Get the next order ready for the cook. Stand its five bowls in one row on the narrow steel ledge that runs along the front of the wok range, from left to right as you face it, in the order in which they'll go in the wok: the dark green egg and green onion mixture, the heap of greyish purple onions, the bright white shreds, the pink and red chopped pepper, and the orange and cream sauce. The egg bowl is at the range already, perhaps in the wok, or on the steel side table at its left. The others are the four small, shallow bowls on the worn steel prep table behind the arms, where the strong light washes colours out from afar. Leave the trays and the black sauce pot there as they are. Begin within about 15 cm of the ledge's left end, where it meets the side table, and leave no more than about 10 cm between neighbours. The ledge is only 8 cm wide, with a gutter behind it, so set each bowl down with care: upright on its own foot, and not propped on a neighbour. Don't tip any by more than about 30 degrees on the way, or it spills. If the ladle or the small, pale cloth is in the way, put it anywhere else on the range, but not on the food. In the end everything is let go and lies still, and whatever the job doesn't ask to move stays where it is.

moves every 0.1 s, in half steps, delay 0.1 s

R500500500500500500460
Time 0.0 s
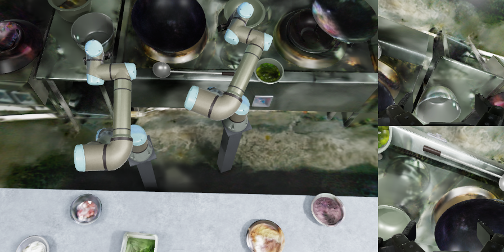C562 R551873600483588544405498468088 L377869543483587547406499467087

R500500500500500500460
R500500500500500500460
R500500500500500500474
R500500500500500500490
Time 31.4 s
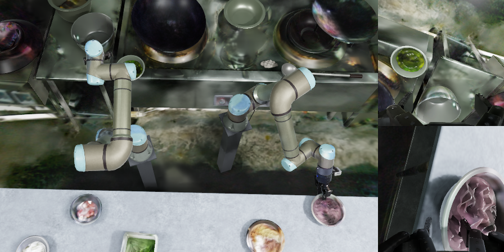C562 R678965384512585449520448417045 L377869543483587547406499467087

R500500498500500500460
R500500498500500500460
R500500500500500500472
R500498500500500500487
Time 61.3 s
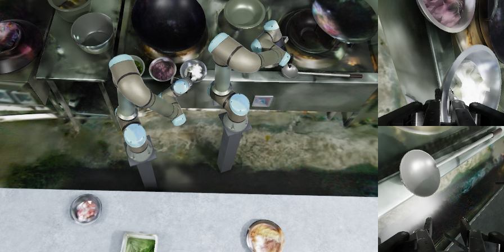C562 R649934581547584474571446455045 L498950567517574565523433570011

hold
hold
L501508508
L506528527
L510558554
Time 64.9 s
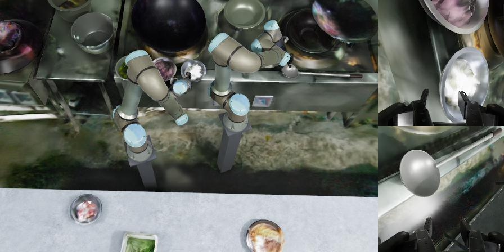C562 R649934581547584474571446455045 L496961573517574566523432570045

L495476477
L500504500
hold
hold
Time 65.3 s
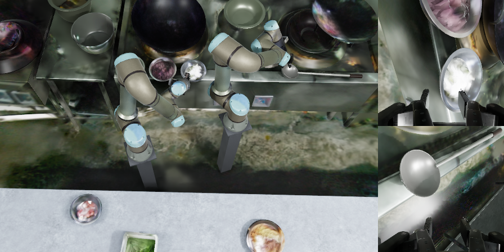C562 R649934581547584474571446455045 L495955568517573566523432570045

L495500505
L483498520498494502500
L462494543496486501500
L438488566492478503500
L413480585487472504500
L387470597485468504500
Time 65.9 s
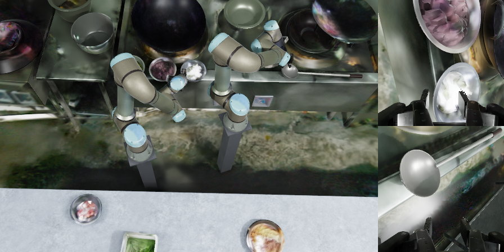C562 R649934581547584474571446455045 L487954577510576564517435574045

L358460603483462504500
L328450603482458501500
L299438594480454501500
L273426576478452499500
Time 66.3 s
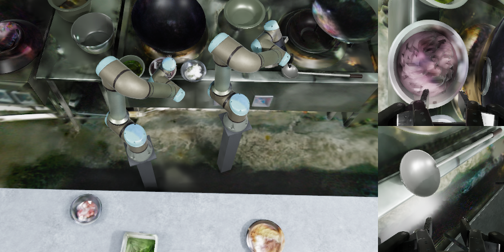C562 R649934581547584474571446455045 L465948593495582557502443582045

L254414554478450497500
L240404525479450493500
L234398496479450491500
L236394464479450489500
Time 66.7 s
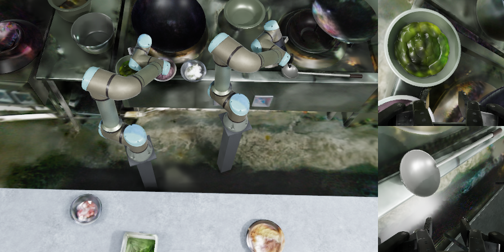C562 R649934581547584474571446455045 L416931604480590539471456585045

L249392434482450487500
L271392408486452488500
L297396392488456486500
L328404386490462486500
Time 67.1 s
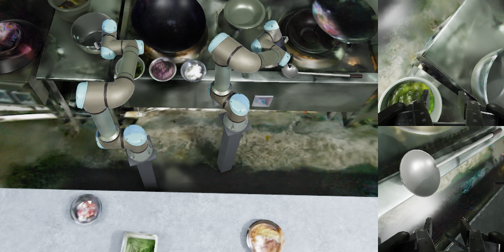C562 R649934581547584474571446455045 L376914594478595524446468578045

L358416389492466487500
L393430402493472491500
L424448422495480493500
L457468449497488495500
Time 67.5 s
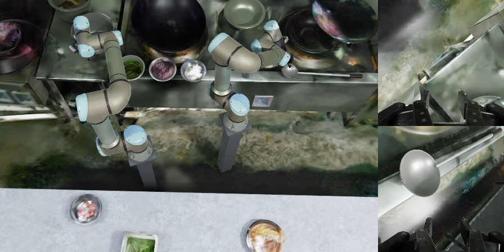C562 R649934581547584474571446455045 L346898573481597513426477564045

L481486477
L497496493
hold
hold
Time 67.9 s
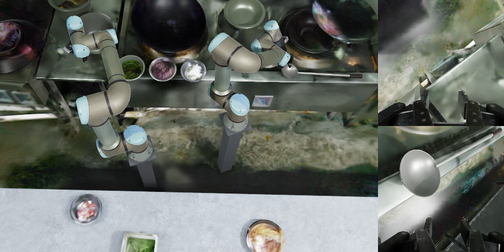C562 R649934581547584474571446455045 L343895568482598511424479561045

hold
L494500497
L482504487498496498500
L460510472496490497500
L438516457495484495500
L418522440493480493500
L400526421491476491500
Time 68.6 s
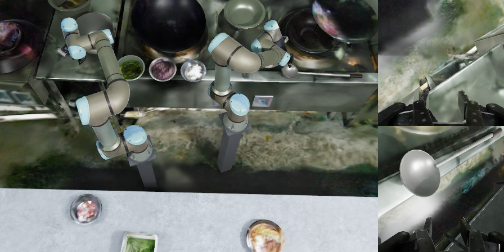C562 R649934581547584474571446455045 L335896562484598508419482556045

L387532399492470489500
L378536379492466487500
L375542359490462484500
L374544336490460482500
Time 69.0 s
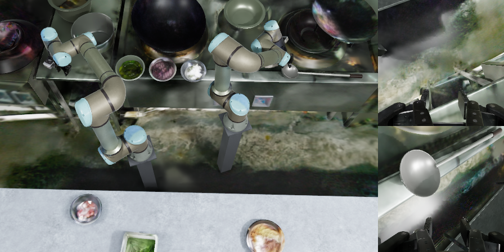C562 R649934581547584474571446455045 L314902544490600500409491540045

L377548313491456480500
L384548291495452479500
L399552275495450477500
L416554258497448475500
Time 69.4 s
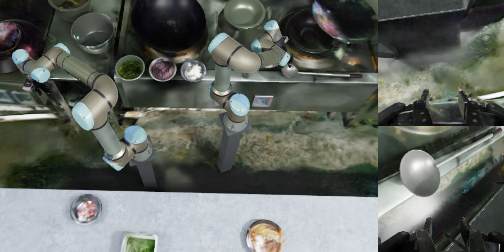C562 R649934581547584474571446455045 L293910509503600494401504513045

L434556242499446476500
L456556231503444476500
L481556224505444477500
L507556224508444475500
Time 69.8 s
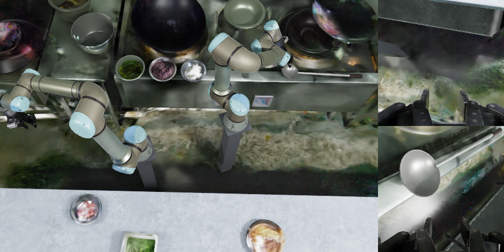C562 R649934581547584474571446455045 L282919469518598498403517484045

L533556226509444477500
L556556233513444478500
L579554243515446480500
L597552257517446482500
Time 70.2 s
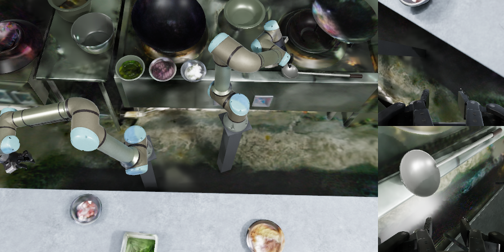C562 R649934581547584474571446455045 L288930413531594515421534450045

L613552274516448484500
L627550294518448486500
L634546315518452488500
L636542338517454492500
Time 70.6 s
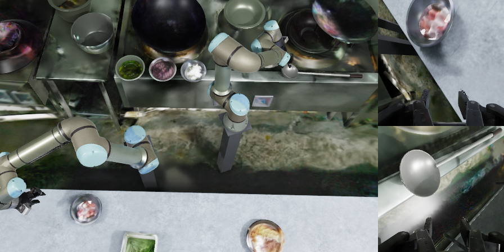C562 R649934581547584474571446455045 L309939373532588535445548432045

L636540358515458494500
L628536381515462494500
L619532402513468496500
L602526422510472497500
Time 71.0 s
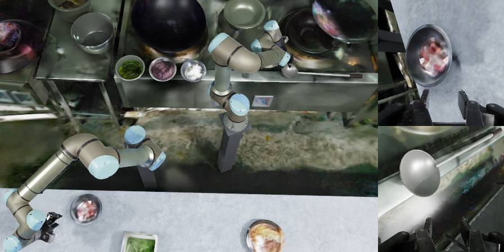C562 R649934581547584474571446455045 L333945347524583551466556425045

L585522440508478499500
L563516458506484499500
L540512475504490499500
L518506490
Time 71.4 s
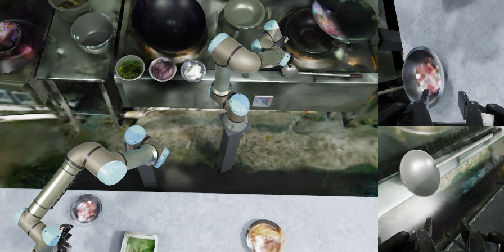C562 R649934581547584474571446455045 L347949337518580558476560424045

L505502497
hold
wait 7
L501514510
L505548533
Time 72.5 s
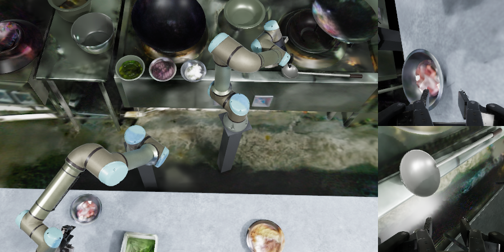C562 R649934581547584474571446455045 L349949336517579558478561424045

L511586564
L520604586
L524596588
L521568568
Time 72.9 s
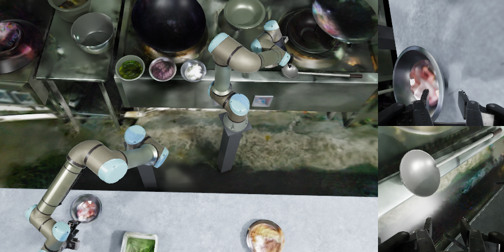C562 R649934581547584474571446455045 L351962345517579559478561424045

L509530534
L503506508
hold
hold
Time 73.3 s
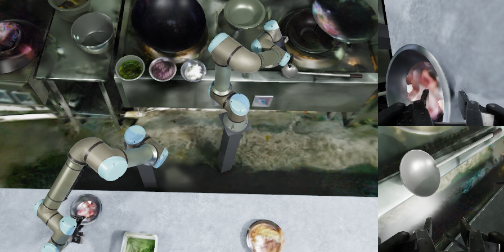C562 R649934581547584474571446455045 L353971354517579559478561424045

hold
hold
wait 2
L500500502500500500460
L500500502500500500460
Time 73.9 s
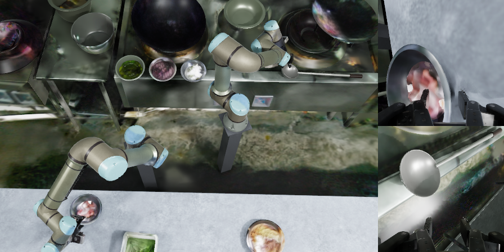C562 R649934581547584474571446455045 L353970354517579558478561424045

L500500500500500500460
L498500500500500500472
L500498500500500500487
L500498500500500500488
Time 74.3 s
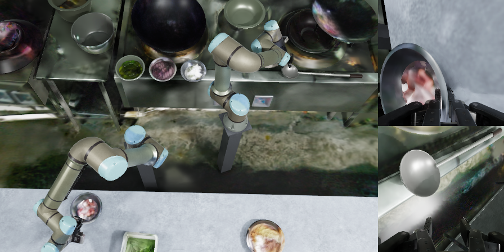C562 R649934581547584474571446455045 L353970354517579558478561424011

L500498500500500500488
L500498500500500500488
L500478500
L500460500
L498416500
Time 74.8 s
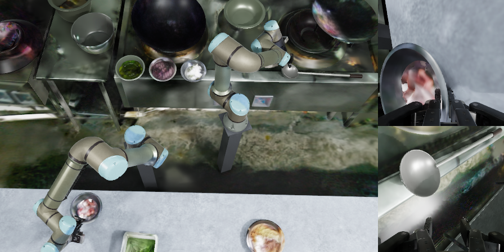C562 R649934581547584474571446455045 L353968354517579558478561424011

L498386500
L498362500
L500364500
L500416500
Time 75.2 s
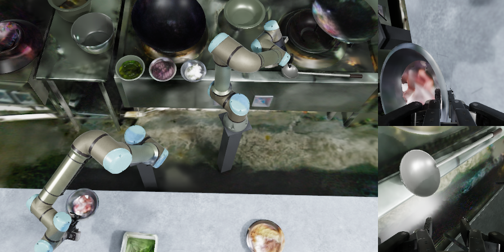C562 R649934581547584474571446455045 L353948354517579558478561424011

L500464500
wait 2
L493500507
L474496527500504500490
L443490557498506500490
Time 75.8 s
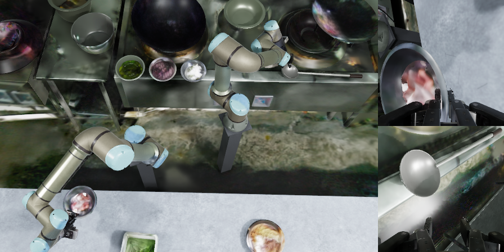C562 R649934581547584474571446455045 L353941355517579558478561424011

L416482591494510501490
L397476625492512501490
L388472658492516503490
L388470688493520503490
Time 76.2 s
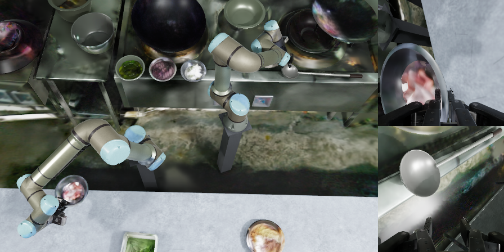C562 R649934581547584474571446455045 L338937372521581554472558423011

L398468716493522503490
L415466738493522503490
L439468754495522505490
L468470764497524506490
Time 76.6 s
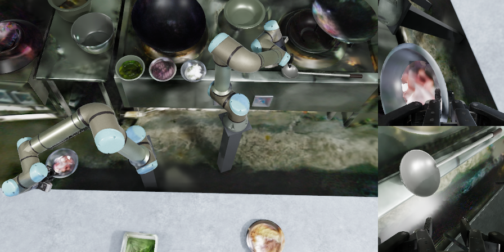C562 R649934581547584474571446455045 L320932411526584548461554425011

L498472766499526506490
L530474759501526504490
L556476744502524502490
L579480724504524503490
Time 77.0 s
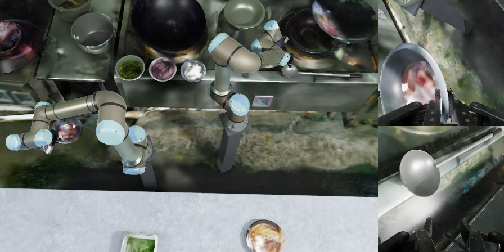C562 R649934581547584474571446455045 L321927459531585543448552433011

L595482699504522501490
L605486671506522501490
L605490642504520499490
L599492615504518499490
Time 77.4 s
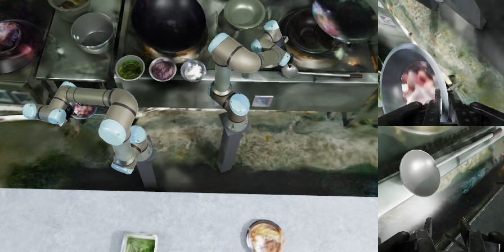C562 R649934581547584474571446455045 L338924494536584540439554442011

L585494587504514499490
L566496560504510499490
L542498534502508500490
L518498515
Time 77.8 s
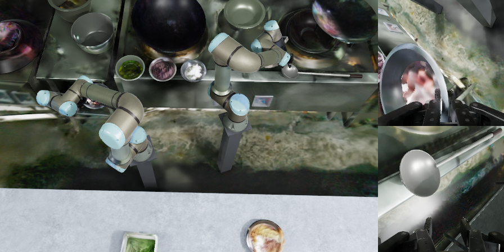C562 R649934581547584474571446455045 L352923509540583538435556449011

L503498505
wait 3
L499500506
L500498526500506500490
L502494555500512500490
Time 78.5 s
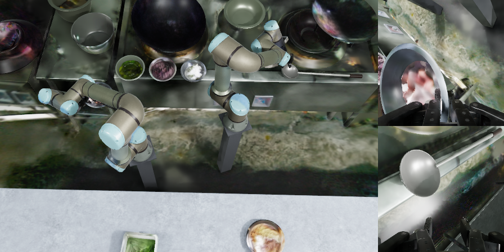C562 R649934581547584474571446455045 L353923511541583538434555450011

L506492588500522500490
L513492617500528500490
L528492645500534502490
L546494670500538502490
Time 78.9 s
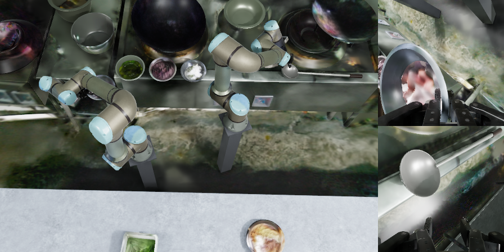C562 R649934581547584474571446455045 L355922527546583532427555459011

L572498690500544502490
L602502705500548502490
L637508714500552502490
L673514715502552502490
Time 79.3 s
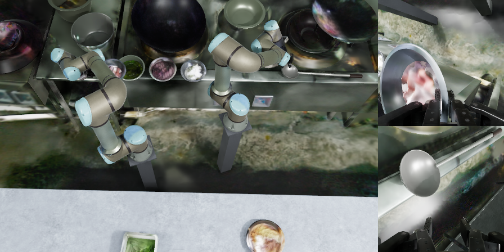C562 R649934581547584474571446455045 L366921557551584520419554478011

L711522708502554502490
L748530689502556502490
L669522615500536502490
L688526598500536502490
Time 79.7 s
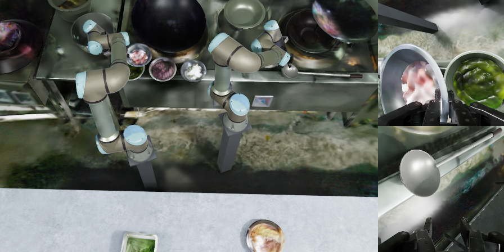C562 R649934581547584474571446455045 L407925597553585501416553510011

L725532591502540502490
L705528580502536500490
L709532552502534500490
L739538536502536502490
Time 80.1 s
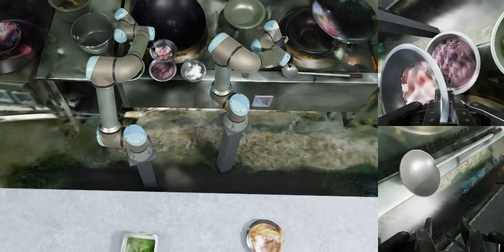C562 R649934581547584474571446455045 L442930612552585490419552528011

L718534531502534500490
L707536507500532502490
L720540489500534500490
L700536488500530500490
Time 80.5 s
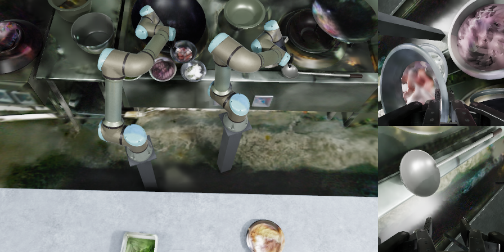C562 R649934581547584474571446455045 L481936616548585480427551545011

L678536473502526500490
L679536461502526500490
L729546442502532500490
L680540443500526500490
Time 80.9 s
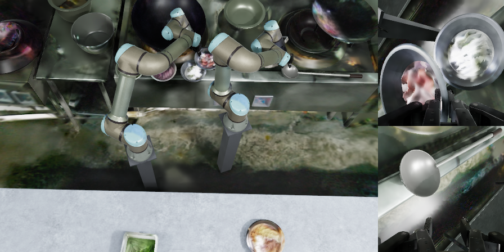C562 R649934581547584474571446455045 L513942612544586473435551557011

L632530450500518500490
L580518467500512500490
L535508485
L508502497
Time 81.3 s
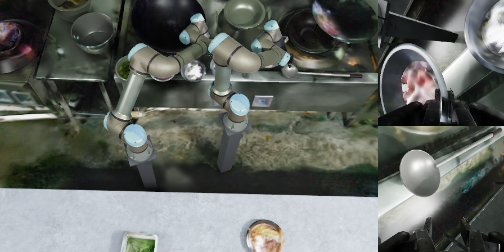C562 R649934581547584474571446455045 L540948602540586467443551565011

hold
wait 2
L501548518
L501630547504500501490
L500666557
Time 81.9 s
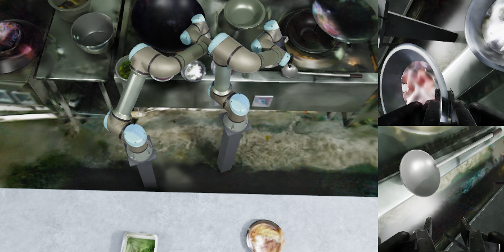C562 R649934581547584474571446455045 L541952604540586467444551565011

L497610536
L498534512
hold
hold
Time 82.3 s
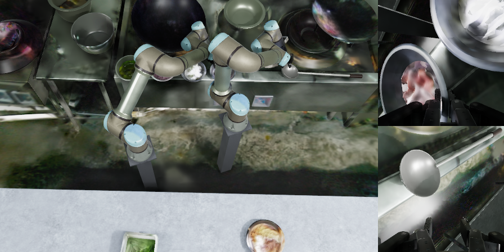C562 R649934581547584474571446455045 L541970610539587469443549566011

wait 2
L502500500
L502502500
L502504500
L500506498
L500508498
L500510498
L500510498
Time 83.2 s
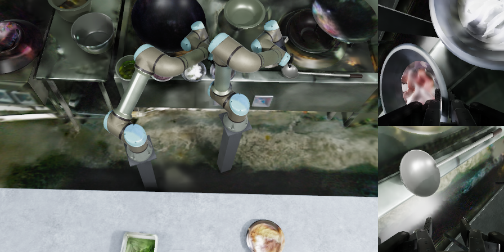C562 R649934581547584474571446455045 L541970610540586469444549566011

L498510498
L500500500
hold
hold
L498504498
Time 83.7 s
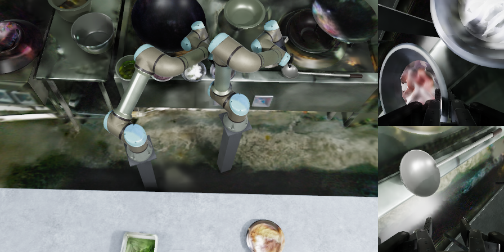C562 R649934581547584474571446455045 L541970610540586469444550566011

L500504498500500500533
L500504498500500500533
L500502500500500500533
L500502500500500500523
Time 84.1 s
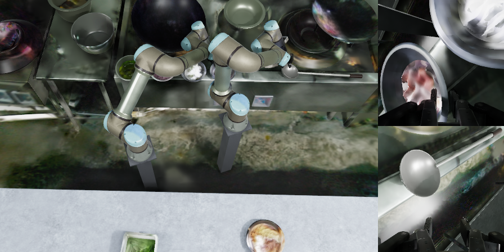C562 R649934581547584474571446455045 L541970610540586469444549566028

L480460513500500500510
L461416531
L447380543500500500540
L447378545502500498540
